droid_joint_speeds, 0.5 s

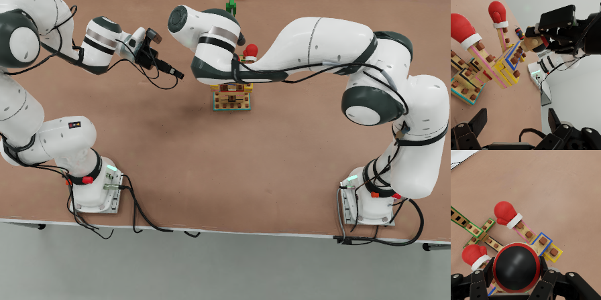R joints 69 29 -4 -81 -24 95 123, 359 9 265, 30 -40 -86, -79 -62 2, 66. L joints 18 5 -34 -144 -74 104 85, 323 189 221, -33 -89 -29, -53 -8 84, 89. Camera -307 -3 1138, 36 2 -93, 5 -100 -1

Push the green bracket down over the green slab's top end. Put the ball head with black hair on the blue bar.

[-0.01, -0.08, 0.01, -0.13, 0.00, 0.11, -0.07, 0.71, 0.00, 0.00, 0.00, 0.00, 0.00, 0.00, 0.00, 0.00]
